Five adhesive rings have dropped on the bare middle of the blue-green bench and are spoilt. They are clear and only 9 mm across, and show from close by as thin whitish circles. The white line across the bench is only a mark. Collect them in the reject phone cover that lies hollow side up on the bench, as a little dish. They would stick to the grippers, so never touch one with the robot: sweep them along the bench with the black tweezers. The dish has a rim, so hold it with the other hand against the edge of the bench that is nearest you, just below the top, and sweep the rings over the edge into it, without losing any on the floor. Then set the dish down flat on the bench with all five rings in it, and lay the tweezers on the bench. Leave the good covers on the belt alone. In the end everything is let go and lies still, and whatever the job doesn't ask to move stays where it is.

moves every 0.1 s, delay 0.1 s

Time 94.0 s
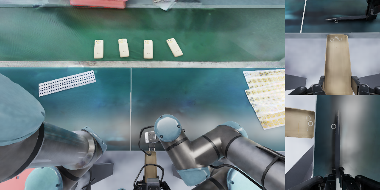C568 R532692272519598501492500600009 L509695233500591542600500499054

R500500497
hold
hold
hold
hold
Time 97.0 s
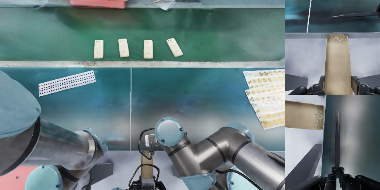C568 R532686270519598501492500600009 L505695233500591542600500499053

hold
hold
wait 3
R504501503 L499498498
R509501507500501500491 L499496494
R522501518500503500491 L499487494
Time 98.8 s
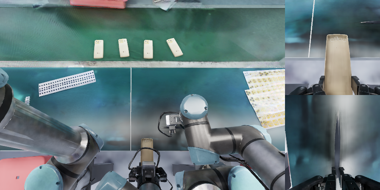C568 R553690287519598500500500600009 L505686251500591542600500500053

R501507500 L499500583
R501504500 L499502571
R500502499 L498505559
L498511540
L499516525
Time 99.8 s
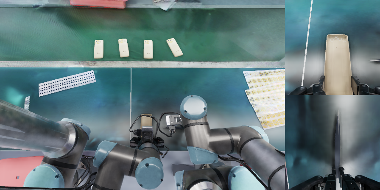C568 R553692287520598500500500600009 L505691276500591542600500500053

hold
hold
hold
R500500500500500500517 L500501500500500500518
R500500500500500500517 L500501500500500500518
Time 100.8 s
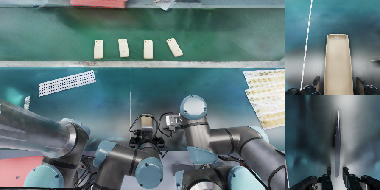C568 R553691286520598499500501600026 L505691277500590543600500500071

R503465502 L498463497
R511452504 L491451491
R520442506 L484442485
R526441507 L479442480
R529443508 L475444478
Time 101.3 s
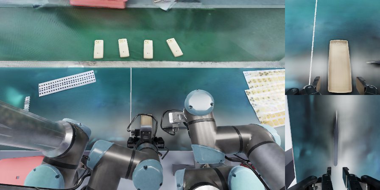C568 R556679287520598499500501600026 L502678274500590543600500499071

R526454507 L478455481
R521464505 L481465484
R514477504 L488477489
R509486502 L493486493
R505492502 L496492496
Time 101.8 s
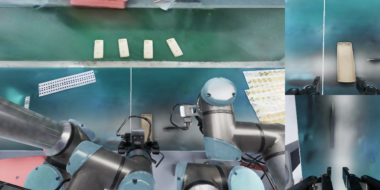C568 R563668289520598499500501600026 L497667269500590543600500499071

R503495501 L498495498
R502497501 L499497499
R501498501
hold
hold
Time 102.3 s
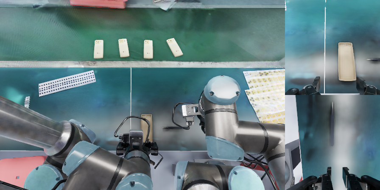C568 R563667289520598499500500600026 L496666269500590543600500500071

hold
hold
hold
hold
hold
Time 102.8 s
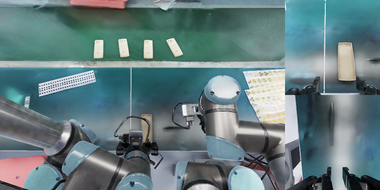C568 R563667289520598500500500600026 L496666269500591542600500500071

hold
hold
hold
hold
hold
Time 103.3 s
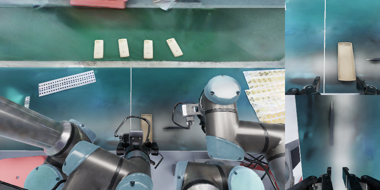C568 R564667289520598500500500600026 L496666269500591542600500500071

hold
hold
hold
hold
hold
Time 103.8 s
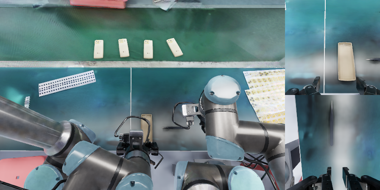C568 R563667289520598500500500600026 L496666269500591542600500500071

done
